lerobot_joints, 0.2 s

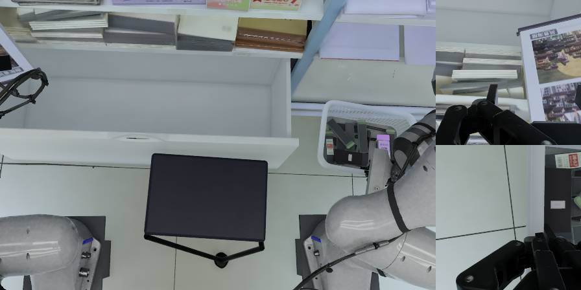R joints -27 42 -9 -147 112 151 -50, 225 -510 136, 23 27 -94, 97 -17 19, 6. L joints 4 -63 8 -161 3 127 6, 348 422 675, 47 0 -88, -2 100 -1, 89. Camera -3 -8 1453, 23 -3 -97, -1 -100 3
{"right_j1.pos": -26.9, "right_j2.pos": 42.4, "right_j3.pos": -8.5, "right_j4.pos": -147.0, "right_j5.pos": 111.9, "right_j6.pos": 151.5, "right_j7.pos": -49.9, "right_grip.pos": 7, "left_j1.pos": 3.8, "left_j2.pos": -62.6, "left_j3.pos": 8.1, "left_j4.pos": -161.0, "left_j5.pos": 3.2, "left_j6.pos": 126.5, "left_j7.pos": 5.8, "left_grip.pos": 100}

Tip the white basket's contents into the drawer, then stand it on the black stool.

{"right_j1.pos": -27.2, "right_j2.pos": 35.1, "right_j3.pos": -11.8, "right_j4.pos": -150.8, "right_j5.pos": 95.5, "right_j6.pos": 152.4, "right_j7.pos": -45.6, "right_grip.pos": 0, "left_j1.pos": 3.8, "left_j2.pos": -62.6, "left_j3.pos": 8.1, "left_j4.pos": -161.0, "left_j5.pos": 3.2, "left_j6.pos": 126.5, "left_j7.pos": 5.8, "left_grip.pos": 100}
